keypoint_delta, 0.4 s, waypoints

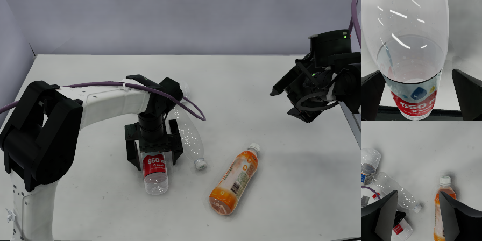R 245 486 453, 0 74 68, 69 49 -53, 57. L -70 678 399, -2 100 5, 98 1 17, 92. Camera 709, 0 78 63, 100 0 0

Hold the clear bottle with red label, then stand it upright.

R500500500497498502503502498 L494507499499501499499499500
